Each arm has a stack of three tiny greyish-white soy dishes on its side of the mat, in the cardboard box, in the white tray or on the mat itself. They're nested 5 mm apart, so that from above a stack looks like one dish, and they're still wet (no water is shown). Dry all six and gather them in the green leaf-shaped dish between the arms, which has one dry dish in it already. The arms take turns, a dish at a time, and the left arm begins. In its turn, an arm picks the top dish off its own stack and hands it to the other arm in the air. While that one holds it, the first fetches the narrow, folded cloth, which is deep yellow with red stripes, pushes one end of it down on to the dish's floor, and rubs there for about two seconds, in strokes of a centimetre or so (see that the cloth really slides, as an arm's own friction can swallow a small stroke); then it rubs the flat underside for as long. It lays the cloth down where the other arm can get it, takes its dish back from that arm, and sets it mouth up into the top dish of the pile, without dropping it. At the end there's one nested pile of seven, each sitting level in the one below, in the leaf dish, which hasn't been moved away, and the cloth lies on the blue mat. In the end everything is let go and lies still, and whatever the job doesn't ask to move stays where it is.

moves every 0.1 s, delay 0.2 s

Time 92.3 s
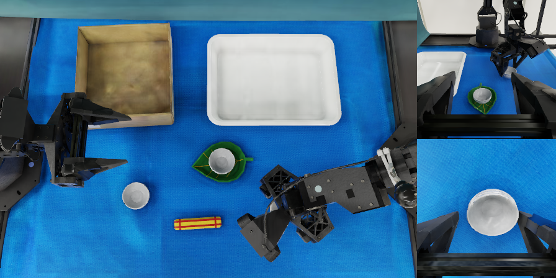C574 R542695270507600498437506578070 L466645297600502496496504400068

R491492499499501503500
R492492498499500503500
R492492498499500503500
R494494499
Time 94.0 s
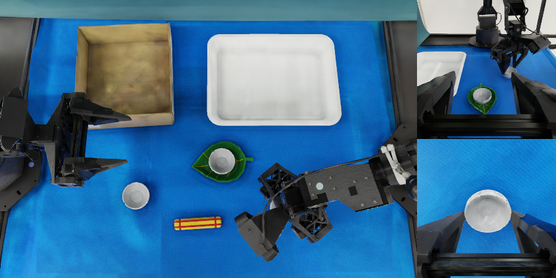C574 R539692270504600497438505578055 L466645297600502496496504400068

R501493500 L504500500
R499481500500497500490 L510498500
R497472501500494501490 L515494500
R494464502500489501490 L518492500
R492460504500486501490 L517492500
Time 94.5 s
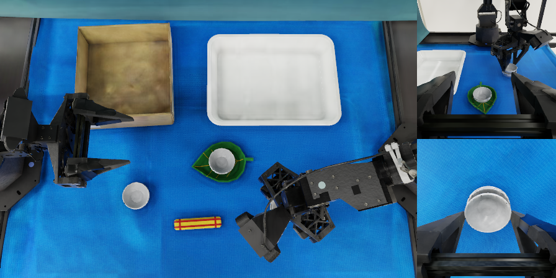C574 R539689270505600497436505576055 L468645297600504496496503400068

R493466505500488500490 L514493500
R491467507500488500490 L514493500
R489464508500487500490 L514493500
R488464507500488501490 L513492500
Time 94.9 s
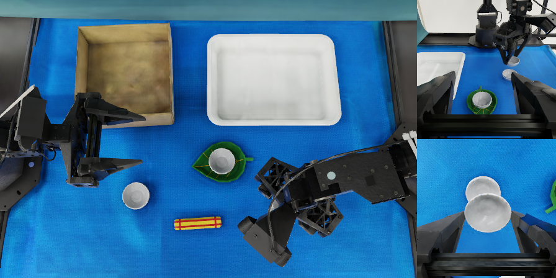C574 R537677271505600497424505565055 L472645297600504496496503400068

R482467510500487501490 L514492500
R477470513500485500490 L515491500
R478476513500487500490 L513492500
R475482516500488499490 L514493500
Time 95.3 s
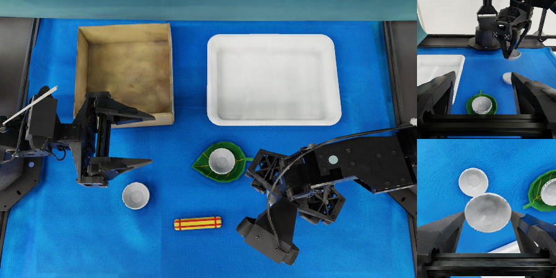C574 R533665273504600498414505550055 L477644297600504496496503400068

R470484517500487499490 L514493500
R470486518500488499490 L514494500
R469486518500487499490 L513492500
R468485518500486500490 L514492500
